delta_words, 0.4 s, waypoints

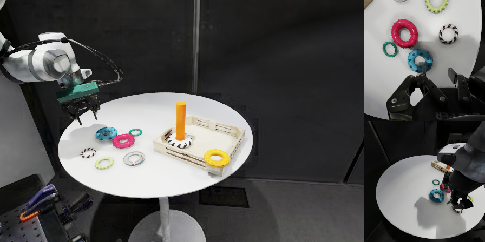R -390 414 753, 11 99 9, -87 14 -48, 58. Camera 520, 0 48 88, 100 0 0

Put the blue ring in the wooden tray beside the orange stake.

R right 3 down 29 away 19 tipnear 1 cw 2 tipright 2 open 1
